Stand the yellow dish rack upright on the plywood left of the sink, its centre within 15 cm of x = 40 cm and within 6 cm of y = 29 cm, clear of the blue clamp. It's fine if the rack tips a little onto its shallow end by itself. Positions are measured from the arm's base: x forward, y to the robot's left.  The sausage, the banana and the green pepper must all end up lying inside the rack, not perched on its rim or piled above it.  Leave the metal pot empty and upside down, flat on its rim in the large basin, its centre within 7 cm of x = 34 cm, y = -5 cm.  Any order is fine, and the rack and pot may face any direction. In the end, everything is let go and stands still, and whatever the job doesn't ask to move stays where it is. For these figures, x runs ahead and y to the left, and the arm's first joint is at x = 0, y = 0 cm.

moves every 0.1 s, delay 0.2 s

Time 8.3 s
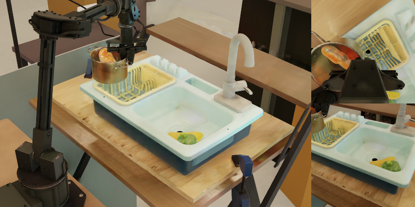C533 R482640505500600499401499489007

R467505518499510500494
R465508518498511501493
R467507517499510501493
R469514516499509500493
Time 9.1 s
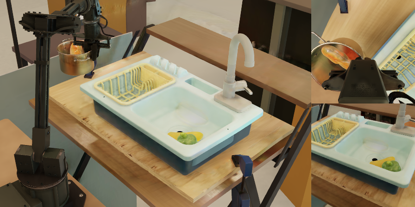C533 R459644516500600497402500522007

R494534503
R496532500
R497530500
R498526499
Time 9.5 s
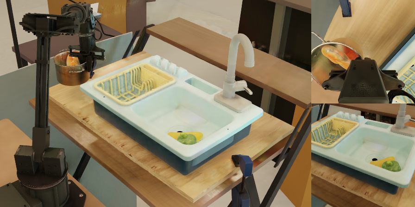C533 R456654519500600498403500524007

R498522499
R498516500
R498515500
R498514500
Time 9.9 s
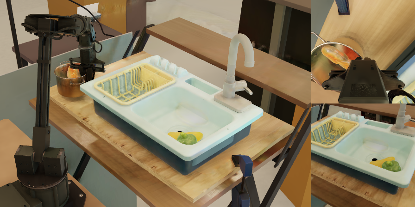C533 R456663519500600497403501524007

R498514499
R498513500
R500506501500502500517
R503501501501503500517
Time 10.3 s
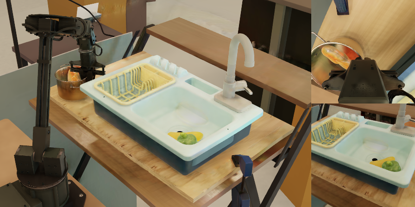C533 R456664519500600498403501524007

R502502501501502501512
R501503501
R500505500
R499505500
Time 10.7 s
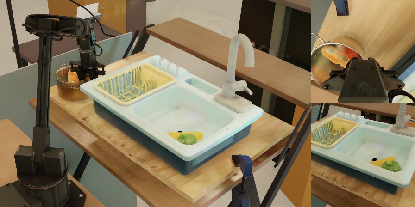C533 R456665519500600498403500525022

R498506500
R499506500
R499503501
R500502500
R499502500
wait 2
R500492500
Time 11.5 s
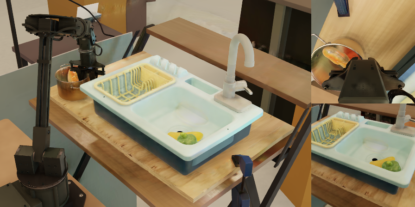C533 R455665520500600499403500525022

R500482500
R500465502501501499500
R500454502
R497458504507494499520
R493471503510488499520
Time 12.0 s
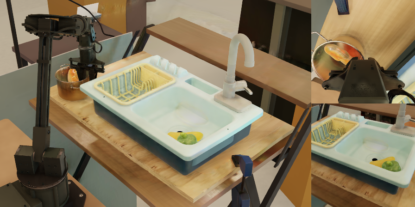C533 R455660519499600496403500526022

R490485502510485499511
R487492502511483498500
R486497500510482498500
R486498500510483499500
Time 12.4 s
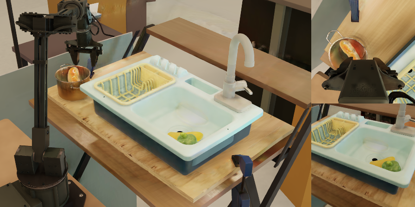C533 R454649521500600509401499512042

R487501501509486499500
R490504501506488499500
R492504500505490499500
R494502500503494500500
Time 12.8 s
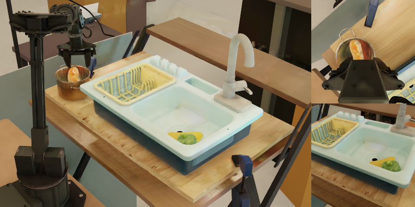C533 R449651522498598521400500490042

R496502500501497500500
R498503501
R499505500
R498507500
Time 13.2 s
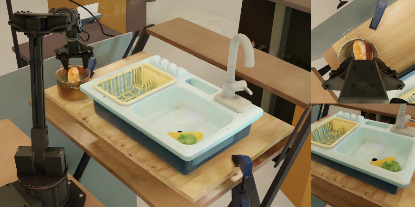C533 R447652522497597524401500484042

R499505500
R498502500
hold
hold
